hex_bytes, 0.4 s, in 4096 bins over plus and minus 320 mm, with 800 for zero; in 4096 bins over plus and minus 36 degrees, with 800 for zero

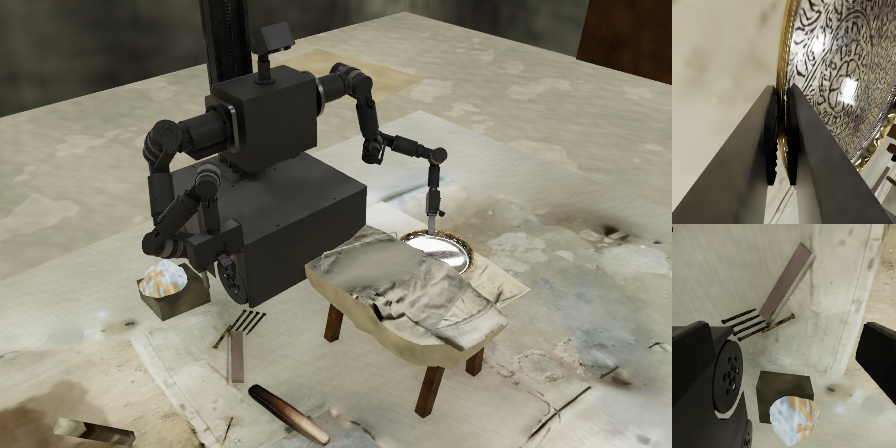R -335 1094 1331, 1 100 0, -75 1 -66, 86. L 390 1389 1981, -6 80 -60, -7 -61 -79, 4. Camera 1425, 0 56 83, 100 0 0

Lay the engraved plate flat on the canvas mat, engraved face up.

8008008008008008000007F47E282A800800800FFF
